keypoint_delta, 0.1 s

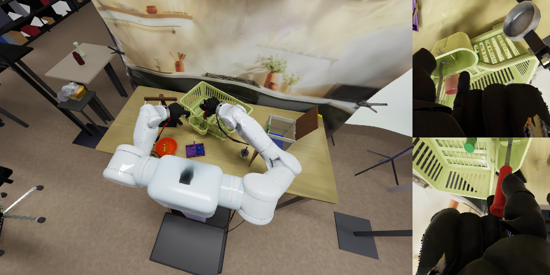R -6 743 617, -53 85 -1, 30 18 -94, 15, tips 19 -126 205, 13 -159 187, -4 -126 111, 10 -126 101, 20 -115 89. L -145 812 617, 37 91 -20, 48 -1 88, 45, tips 0 129 201, 10 181 193, -1 135 104, 16 126 89, 28 121 85. Camera 1042, 0 86 52, 100 0 0

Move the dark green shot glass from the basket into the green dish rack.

R515537490494495493485492522t500500500i500499500m500500500 L500500500498500496502500504t500500500i500500500
